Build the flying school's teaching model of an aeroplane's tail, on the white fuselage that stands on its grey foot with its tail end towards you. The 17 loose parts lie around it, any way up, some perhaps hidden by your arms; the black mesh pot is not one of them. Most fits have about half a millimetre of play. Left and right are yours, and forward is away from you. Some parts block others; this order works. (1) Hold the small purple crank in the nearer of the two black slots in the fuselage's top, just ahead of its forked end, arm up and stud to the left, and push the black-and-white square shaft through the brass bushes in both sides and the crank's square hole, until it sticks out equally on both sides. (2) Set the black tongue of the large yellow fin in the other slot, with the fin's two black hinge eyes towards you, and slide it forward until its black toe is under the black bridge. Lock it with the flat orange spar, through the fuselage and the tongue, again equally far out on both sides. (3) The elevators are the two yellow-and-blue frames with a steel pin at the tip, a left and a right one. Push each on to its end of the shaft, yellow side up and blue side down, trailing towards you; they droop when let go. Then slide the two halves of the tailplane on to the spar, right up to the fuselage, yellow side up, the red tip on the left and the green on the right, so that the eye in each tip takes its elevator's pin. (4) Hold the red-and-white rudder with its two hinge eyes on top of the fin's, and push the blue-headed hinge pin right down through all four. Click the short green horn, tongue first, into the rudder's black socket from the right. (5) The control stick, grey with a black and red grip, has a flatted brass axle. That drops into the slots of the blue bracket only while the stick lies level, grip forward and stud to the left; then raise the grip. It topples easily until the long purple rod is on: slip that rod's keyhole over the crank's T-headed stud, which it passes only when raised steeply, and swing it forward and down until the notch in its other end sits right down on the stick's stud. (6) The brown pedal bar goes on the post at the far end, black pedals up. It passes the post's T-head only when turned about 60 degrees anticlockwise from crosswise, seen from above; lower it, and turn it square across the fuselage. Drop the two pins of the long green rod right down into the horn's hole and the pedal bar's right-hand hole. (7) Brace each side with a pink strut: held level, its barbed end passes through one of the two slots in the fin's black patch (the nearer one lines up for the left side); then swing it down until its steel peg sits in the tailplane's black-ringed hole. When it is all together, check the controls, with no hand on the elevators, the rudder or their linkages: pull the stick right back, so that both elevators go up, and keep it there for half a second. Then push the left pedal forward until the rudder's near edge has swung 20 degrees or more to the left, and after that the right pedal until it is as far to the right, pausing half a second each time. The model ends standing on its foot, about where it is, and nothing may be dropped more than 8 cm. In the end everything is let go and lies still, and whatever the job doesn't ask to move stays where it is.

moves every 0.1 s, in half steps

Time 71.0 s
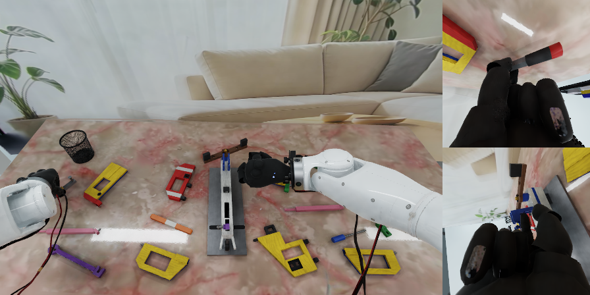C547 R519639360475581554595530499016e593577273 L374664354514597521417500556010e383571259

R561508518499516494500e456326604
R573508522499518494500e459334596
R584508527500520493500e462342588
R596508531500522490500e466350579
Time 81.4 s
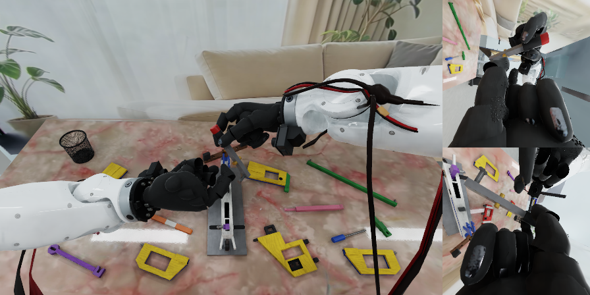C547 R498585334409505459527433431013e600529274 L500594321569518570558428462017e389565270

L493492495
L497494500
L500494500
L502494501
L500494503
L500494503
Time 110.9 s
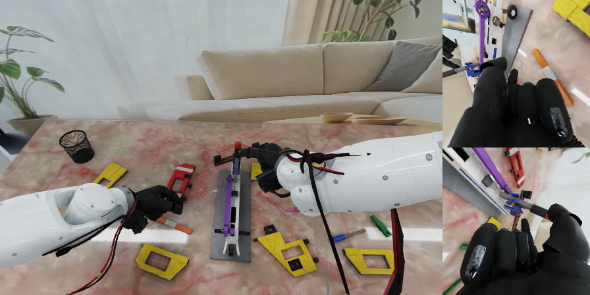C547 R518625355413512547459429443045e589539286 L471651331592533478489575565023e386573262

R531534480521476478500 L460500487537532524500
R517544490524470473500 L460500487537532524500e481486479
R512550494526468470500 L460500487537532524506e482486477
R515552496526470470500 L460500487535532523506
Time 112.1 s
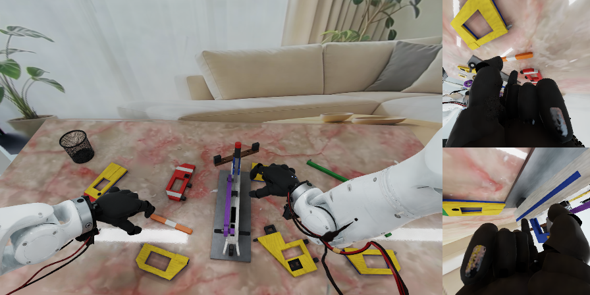C547 R524652351416555505492497400045e576553292 L446653322536592484533503594033e377563251

R483548500512488486500 L476498493520518514500
R474540502 L492498497
R479520502 L502496504
R489506502
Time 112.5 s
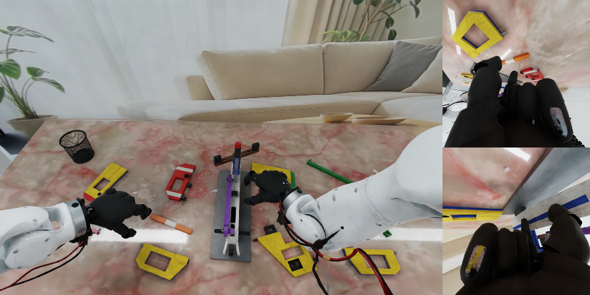C547 R521658351419558504496500400045e572559293 L445653321532594487537500593034e376562249

R498500503
R498498503
R498498503
hold
hold
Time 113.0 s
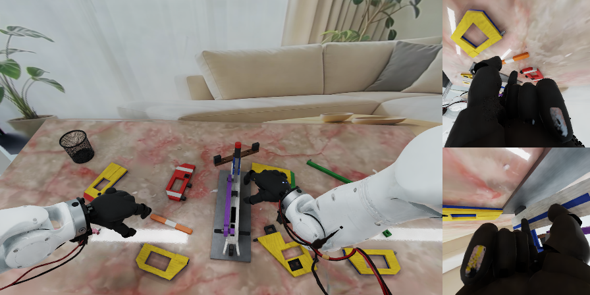C547 R521658351418558504495501400045e572559293 L445653322532594487537500593034e376562249

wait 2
R492502501
R483502503
R478502504500496500500
R478502507500492500500
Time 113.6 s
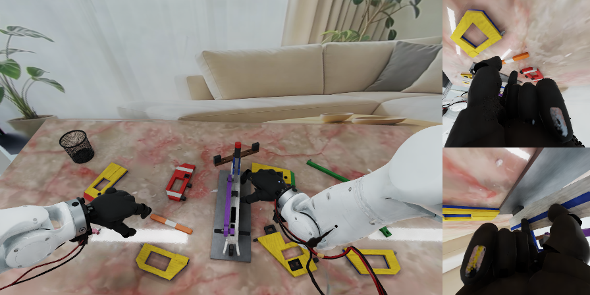C547 R518658352419558503497501400045e570560293 L445653322532594487537500593034e376562249

R478500507500488500500
R472500505500488500500
R470500504500488500500
R470500504499488502500
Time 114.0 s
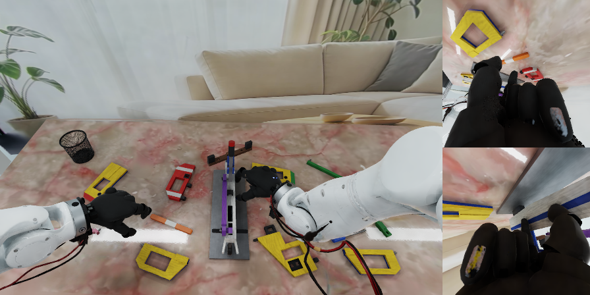C547 R514658354419558497504501400045e568560294 L445653322532594487537500593034e376562249

R492492501499492502500
R511484498
R523478499
R529478501
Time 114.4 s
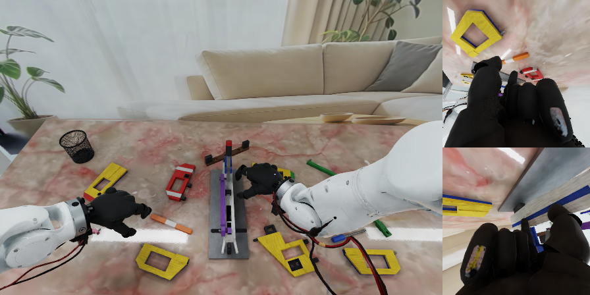C547 R516656354419558495506500400045e569558294 L445653322532594487537500593034e376562249

R517488500
R508496499
hold
hold
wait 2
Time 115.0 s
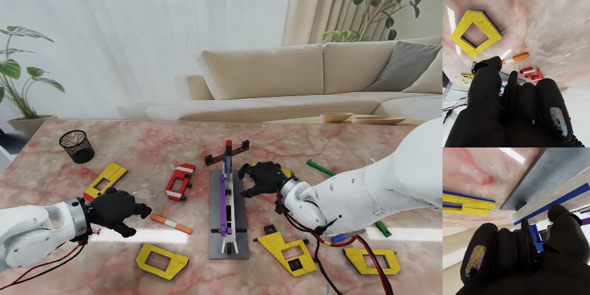C547 R518655354419558495506500400045e571557293 L445653322532594487537500593034e376562249

hold
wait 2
Re527508490
Re552520478
Re560530471
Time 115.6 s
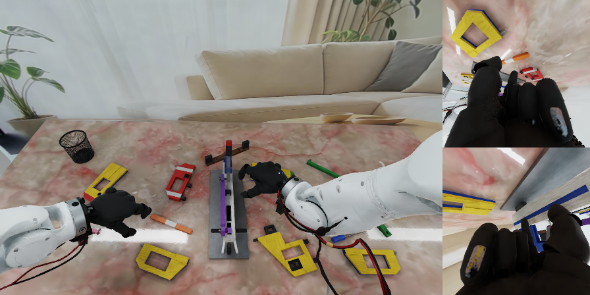C547 R518655354419558494507500400045e576559291 L445653322532594487537500593034e376562249

Re559534465
R502498504e562540458
R509496509e563546452
R512494511e561550445
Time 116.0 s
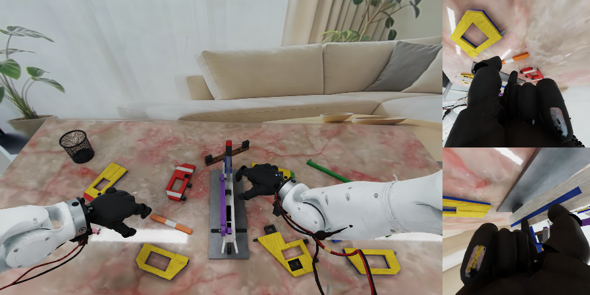C547 R516655353418557493508499400045e584565286 L445653322532594487537500593034e376562249

R516494512e557556440
R519496511e554562433
R519496511e550572425
R527496514503504495500e546578417
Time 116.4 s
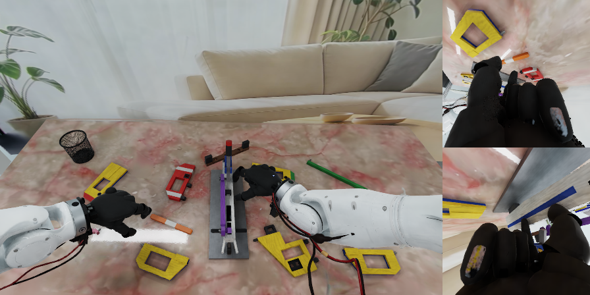C547 R513655352417555492508499400045e589572280 L445653322532594487537500593034e376562249

R535496520505504493500e542576417
R538496519504504491500e536564428
R542496520505504489500e531550439
R548496522505506489500
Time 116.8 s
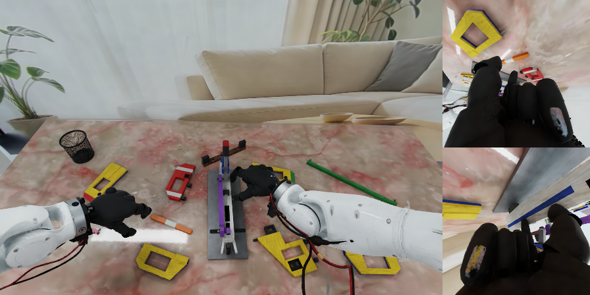C547 R511655352416554491509498400045e591578275 L445653322532594487537500593034e376562249

R551498521505506489500
R551498521506506487500e521518466
R550498523506506487500e520518468
R552498524504506488500
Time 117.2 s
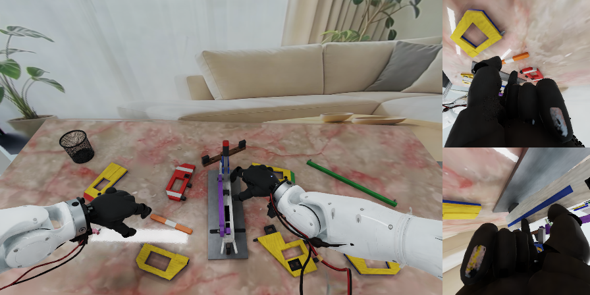C547 R511655351416553492509499400045e592581272 L445653322532594487537500593034e376562249

R552498524505506486500
R553498522505506486500
R536496518506504492500
R520490517505502496500
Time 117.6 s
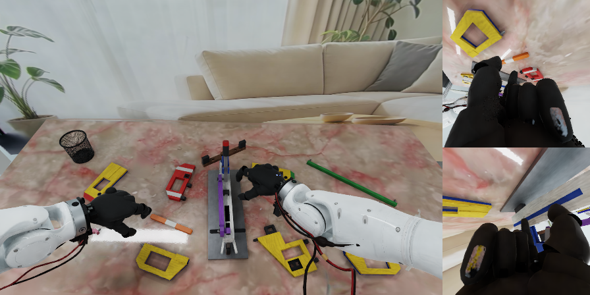C547 R516655353418557494507499400045e593581270 L445653322532594487537500593034e376562249

R514494512
R511498508
R507500505
R503500502
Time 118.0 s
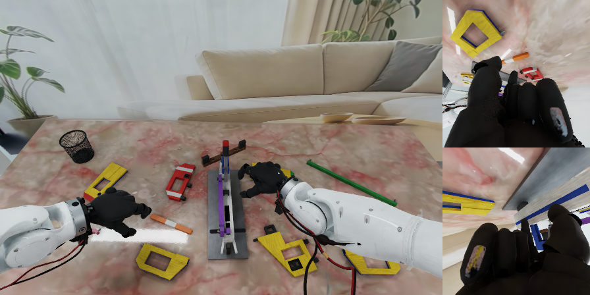C547 R517654354418558495507500400045e594580270 L445653322532594487537500593034e376562249

hold
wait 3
R527480472509492480500
R555462443519482459500
R555458419517484451508
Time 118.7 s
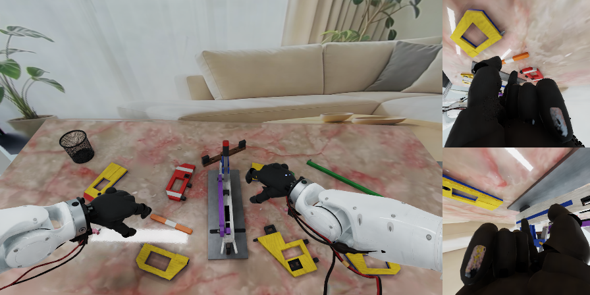C547 R526651347433574495514506401047e602574266 L445653322532594487537500593034e376562249

R541468404513488450508
R526478391510490451509
R526482391508492450506
R519488386507494451507
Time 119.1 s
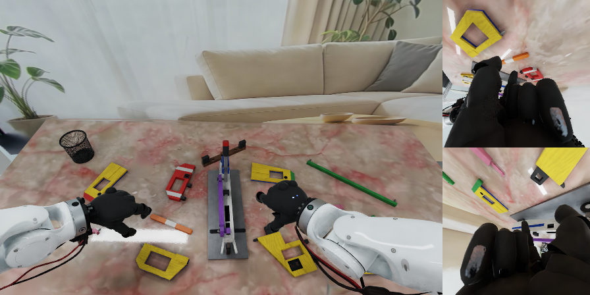C547 R534648327467594499523507403058e612564257 L445653322532594487537500593034e376562249

R517492385507496451505
R512500382503494453506
R511506383504494456505
R510516385504496459500
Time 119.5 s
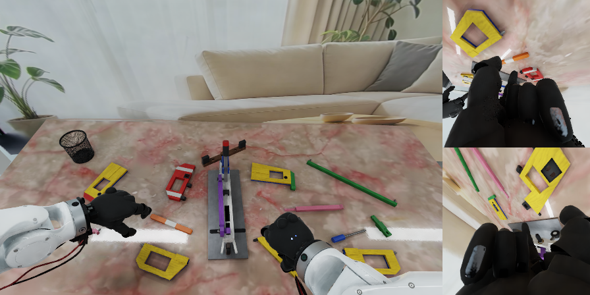C547 R540648305503600506527505404064e613563255 L445653322532594487537500593034e376562249

R506526380502498462500
R502540379500498468500
R498552378498500474500e467580499
R497538424495500487500e484558484
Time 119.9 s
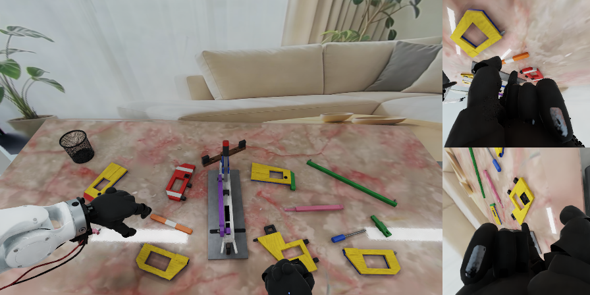C547 R541654285525597509528502404064e608572259 L445653322532594487537500593034e376562249

R498520464492502497500
hold
hold
hold
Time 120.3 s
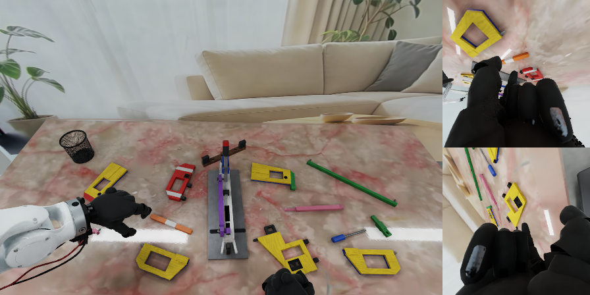C547 R541655282525596507527500404064e607574258 L445653322532594487537500593034e377562250

hold
R514504525 L508516520
R530510551 L516530540
R528504547 L513522531
R528504547504500498494e517486475 L510524531501500498495
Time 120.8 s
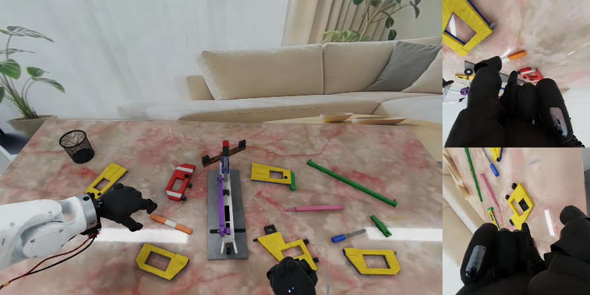C547 R544657289525597507528500404064e609570257 L447657328532594487537500593034e380566255

R534508553500500500494e521486471 L513532541501500498495
R534506541 L511526530
R528506544 L510526524
R532514552 L510534527
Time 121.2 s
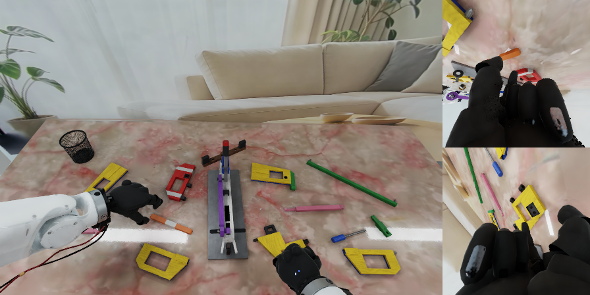C547 R550659298524597506528499404061e612568254 L449662335532594488538499593032e384570261

R533522547 L512538518
R524530529 L507538505
R510536510 L505536496
R508536503e492524494 L505536493
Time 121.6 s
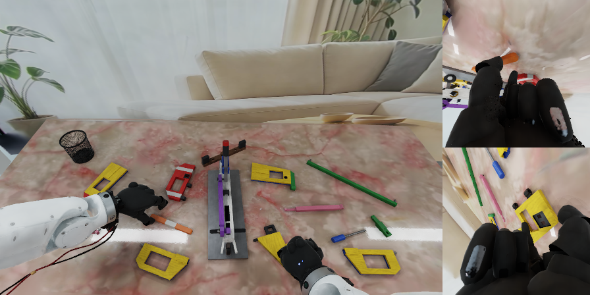C547 R554665303525597507528500404061e611569254 L451668337532594488537499593032e388574264

R503526500500500500489e495522489 L502526494499500502490
R503518500500500500489 L499516494499500502490
R500512500500500500490 L500510497500500500489
R500512500500500500494 L500510497500500500493
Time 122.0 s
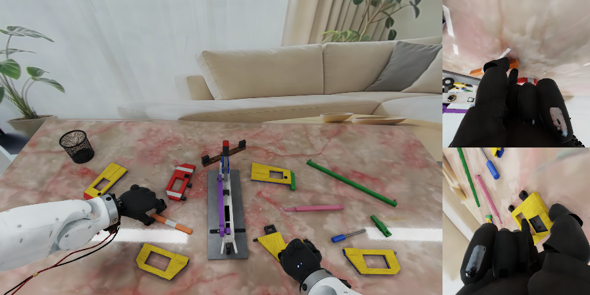C547 R554669303525597507528500404045e610572254 L451671337532594488537499593016e390576265

R500508500500500500484 L499508494497500500485
R501502498500500500486 L499504494497500500487
R501500498500500500490 L500504497500502500491
R500500500500500500490 L500504497500502500491
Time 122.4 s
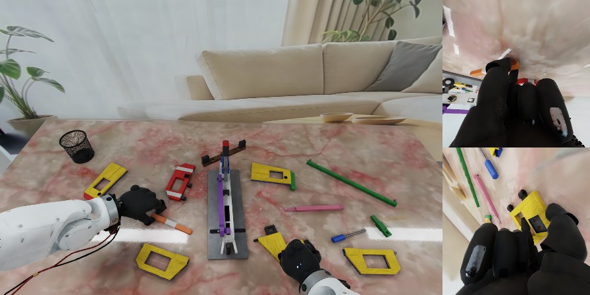C547 R554669303525597507528500404040e610572254 L451671337532594488538499593013e390576265

R500500500500500500491 L498504496500500500491
L499480494
L499460494
L502450504
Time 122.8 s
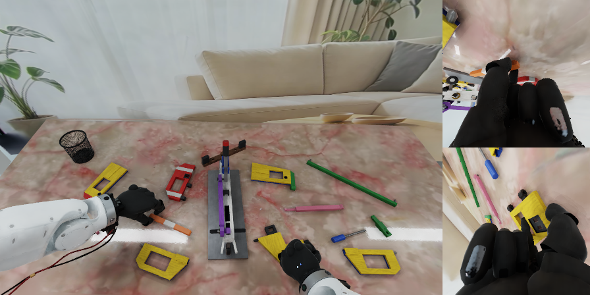C547 R554669303525597507528500404040e610573254 L451668335532594487537501593013e388574263

L501466508
Re502506490 L503482507
Re502506490 L501492506
L501494506e497506493
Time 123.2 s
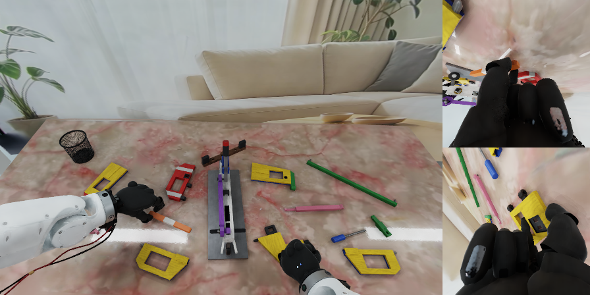C547 R554669303525597507528500404040e610573253 L451665335532594487538500593013e387572263

L499494504e497506493
hold
R500488500
R500478500
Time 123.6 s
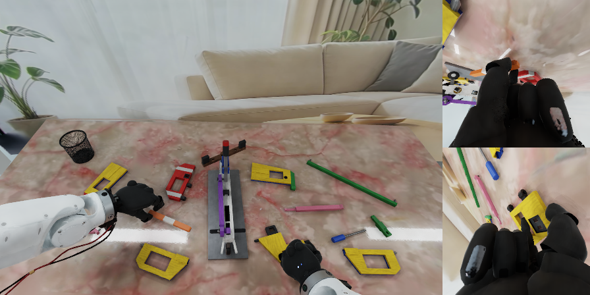C547 R555668303525596507528500404040e611572252 L451665336532594487537500593013e386573262

R499474502
R498478503
R498482503
R498482503
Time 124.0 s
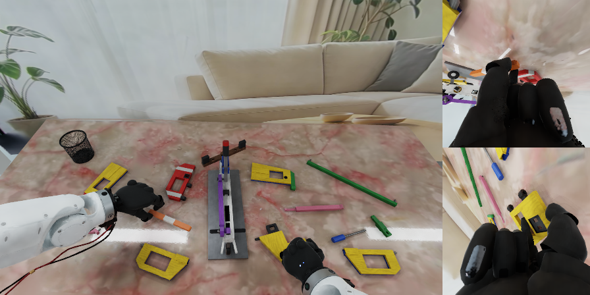C547 R555665302525597507528500404040e612570251 L451664336532594488537499593013e386573262

R499480504
R497480505
R497486505
R498494503
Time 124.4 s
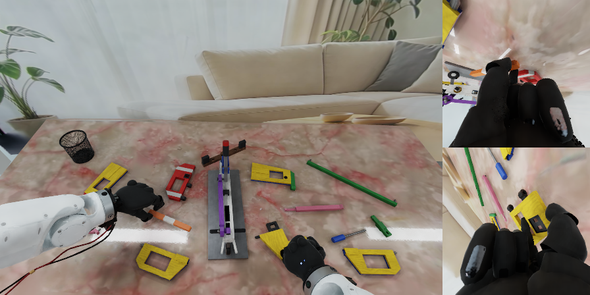C547 R554662303525597507528500404040e613569250 L451664336532594488537499593013e386573262

R500496503
R498496503
R498498503
R498498503
hold
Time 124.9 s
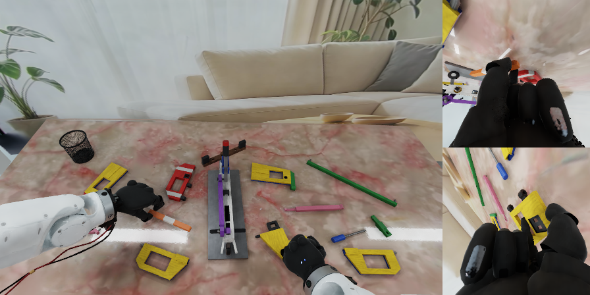C547 R555662303525596507528500404040e614568249 L451664336532594488537499593013e386573262

hold
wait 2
R523470474488504514490 L508484499512486511491
R549440451476506527490 L517466497523474519491
R552420458473516532490 L545452478512466504491
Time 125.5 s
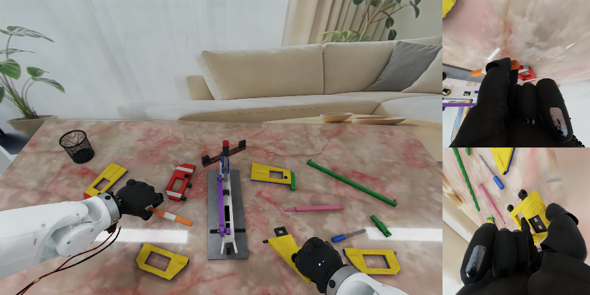C547 R560656296512599493525490404040e619558239 L452660336525597501524493597013e384572259

R536416469470524535490 L556452469497458490491
R511420488475526536490 L569450465486458485491
R500426503477530535490 L579442465483460483491
R486434512479532537490 L554460479492480487491
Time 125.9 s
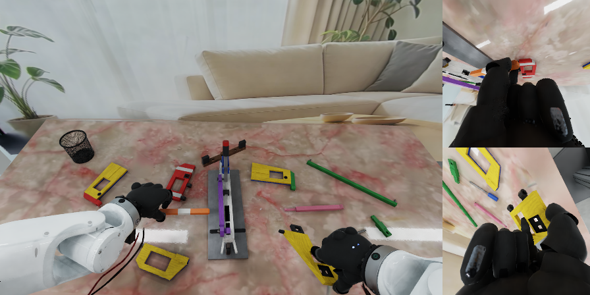C547 R561642291481594472510473404040e622546225 L464651330533594501495500600013e384573257

R481438521483532535490 L526484491497498493491
R471444524484532537490
R467450526484532537490
R466454530485532538490
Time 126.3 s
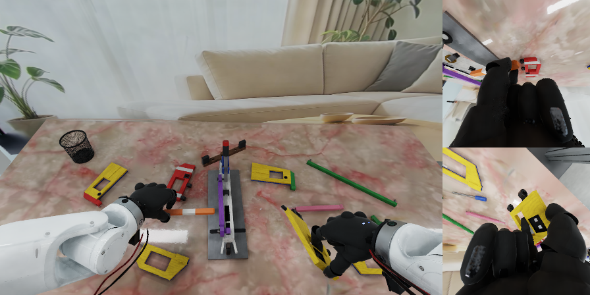C547 R554631294449579467496460408040e622544222 L466650329535594501494501600013e384573258

R463456532486532541490
R459458534486528541490
R457458536484526543490
R453460535482524543490
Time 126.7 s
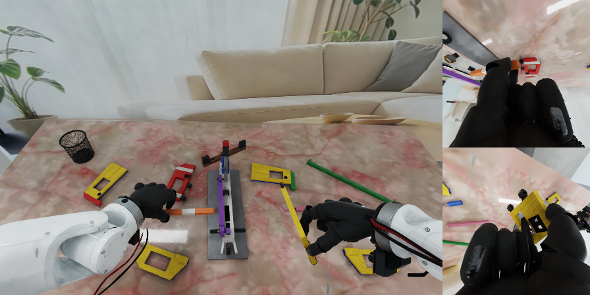C547 R544623300420553472493446416040e622546225 L466650330534594501494502600013e384573258

R450464536480522542490
R444466539476518542490
R441466539470516540490
R438472539463512532490
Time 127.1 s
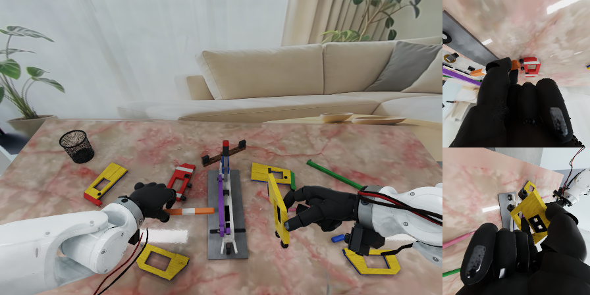C547 R532615306405521476502428431040e621549236 L466650330534594501494501600013e384573258

R436478538456508528490
R436482538453504518490
R439488535450502509490
R440494533448498500490
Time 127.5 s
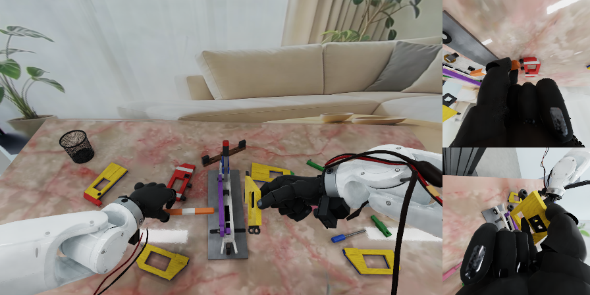C547 R518613312403501476509408462040e615554253 L466650330534594501494501600013e384573258

R444500531449496493490
R449506530452496488490
R452512530453496487490
R471530521470498491490
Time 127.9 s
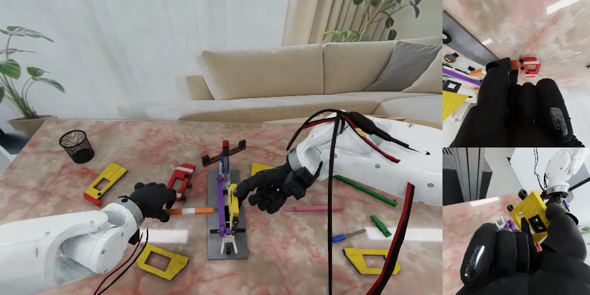C547 R508615317404499473502400495040e605557271 L466650330534594501494501600013e384573258

R486546512488500496490
R499536502494502498490
R501514498
hold
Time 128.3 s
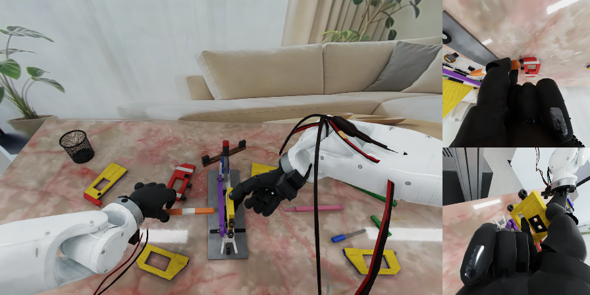C547 R507620318404499473501400499040e601559274 L466650330534594501494501600013e384573258

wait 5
R497504500
R496510502502498501490
R496514502
R498516499
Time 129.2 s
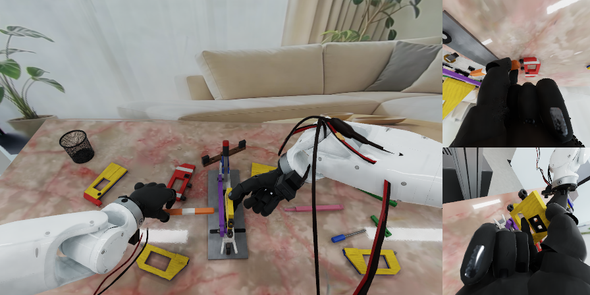C547 R507622318404499473502400498040e601560275 L466650330534594501494501600012e384573258

R500514497
R500512497
R500508497
R498506499e497492505
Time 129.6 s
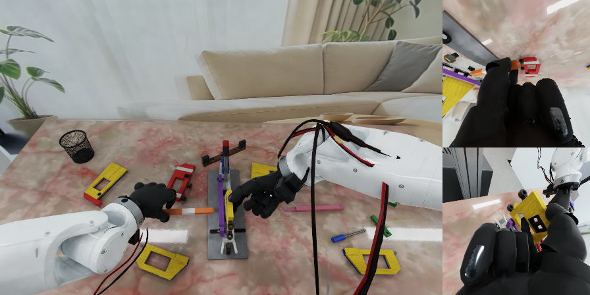C547 R507623318404499473502400498040e601560275 L466650330534594501494501600012e384573258

R500504500e497492505
hold
R500506500
R500512500
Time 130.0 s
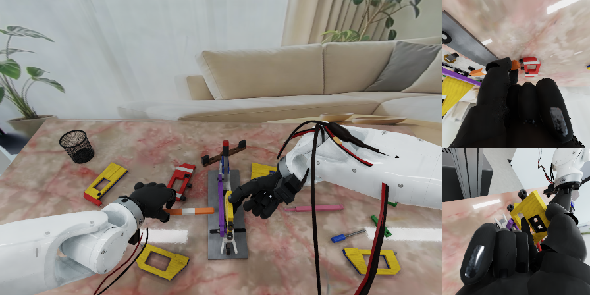C547 R507624318404499472502400498040e600560275 L466650330534594501494501600012e384573258

R500516500
R501516498
R501516498
R500516500
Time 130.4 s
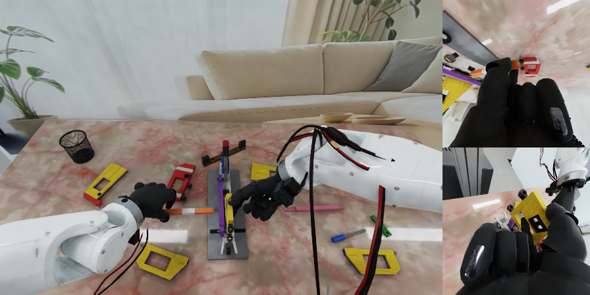C547 R507627318404499472502400498040e600561275 L466650330534594501494501600012e384573258

R500512500
R500506500
hold
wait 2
R499502504
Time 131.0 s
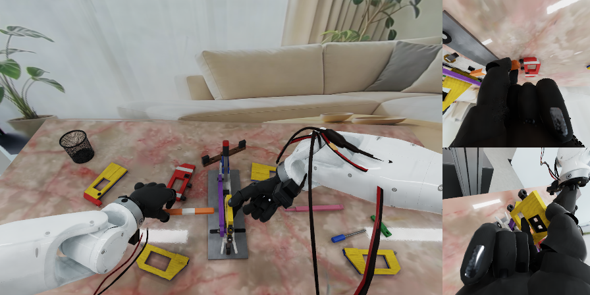C547 R507628318404499472502400498040e599561276 L466650330534594501494501600012e384573258

R499500509
R501500513
R501500516
R501500516
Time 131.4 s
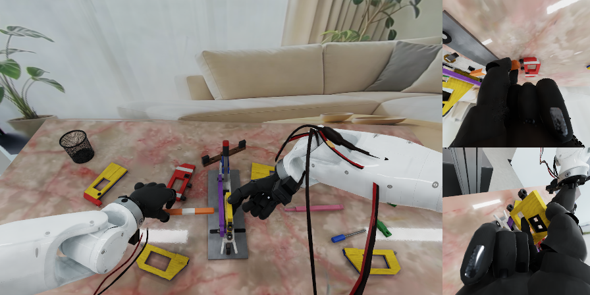C547 R507628320404498472502400499040e598561277 L466650330534594501494501600012e384573258

R500500514
R500500510
R501500506
hold
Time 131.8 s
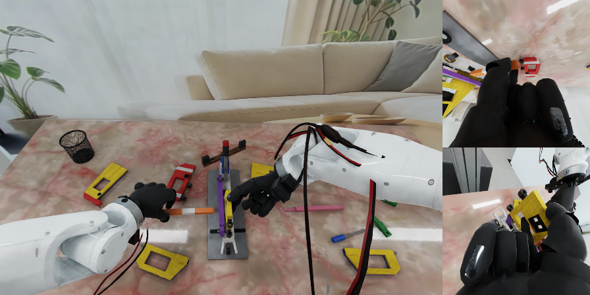C547 R506628321404499472502400499040e597561277 L466650330534594501494501600012e384573258

hold
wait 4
R503500500498500499514
hold
R506500499498500499508
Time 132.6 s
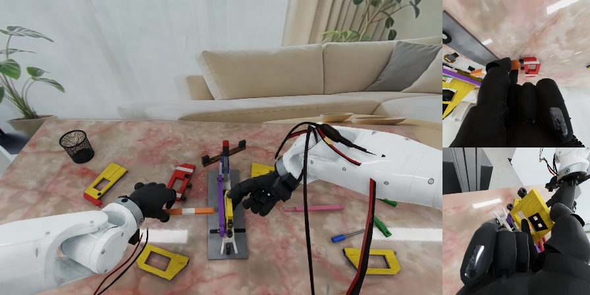C547 R507628322404499472501400499048e597561277 L466650330534594501494501600012e384573258

R507500497
R531500505
R554500514
R552510520521494495500
